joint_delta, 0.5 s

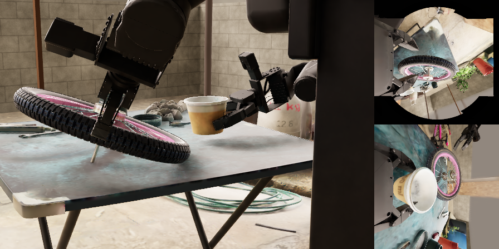R joints -5 -40 32 -76 -20 -20 52, 384 -114 48, 22 90 -37, 97 -23 2, 96. L joints 81 2 30 -143 75 26 -14, 154 284 146, 82 -20 -54, 35 -57 74, 85. Camera -652 706 296, 79 -59 -19, -60 -80 0

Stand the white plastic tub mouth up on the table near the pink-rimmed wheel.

R500499499495503500497489 L527511475505510476501499
